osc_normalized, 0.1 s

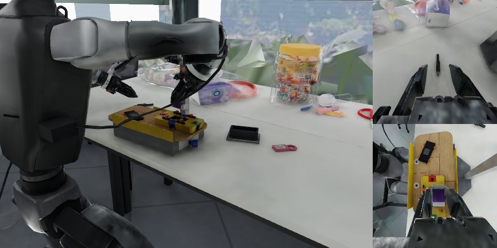R 274 -103 115, -15 56 -81, 99 9 -12, 23. L 374 188 51, 71 -47 -53, -55 -83 0, 42. Camera -289 -607 359, 71 59 -38, 64 -77 0

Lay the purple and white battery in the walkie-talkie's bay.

[-0.023, -0.010, -0.005, -0.012, -0.041, 0.005, 1.00, 0.000, 0.000, 0.000, 0.000, 0.000, 0.000, -0.03]
